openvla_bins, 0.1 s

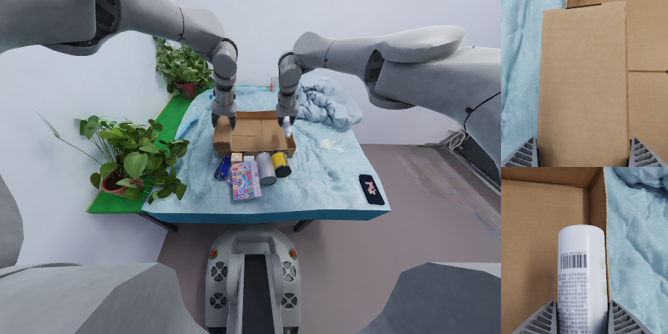R 196 -236 791, 20 27 94, 98 -9 -18, 45. L -135 -207 728, -19 34 92, 98 9 17, 83. Base. Head 0 54. Camera 648, 1 -59 -80

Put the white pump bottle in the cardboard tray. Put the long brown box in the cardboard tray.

128 128 128 128 128 127 82 128 128 128 128 128 128 164 128 128 128 128 128
